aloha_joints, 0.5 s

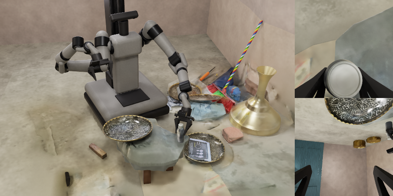R joints 49 71 125 -141 10 -69 -74, 275 -259 541, 78 -3 -63, 2 100 -2, 89. L joints -48 12 -35 -66 22 42 -31, 651 13 318, 45 -54 -71, -77 -64 0, 43. Camera 1642 -719 1373, -73 39 -56, 47 88 0
[-0.837, 0.209, -0.607, -1.153, 0.383, 0.732, -0.546, 0.48, 0.847, 1.242, 2.182, -2.469, 0.180, -1.198, -1.299, 0.99]

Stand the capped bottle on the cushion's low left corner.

[-0.793, 0.178, -0.607, -1.090, 0.337, 0.657, -0.545, 0.40, 0.847, 1.242, 2.182, -2.469, 0.180, -1.198, -1.299, 0.99]
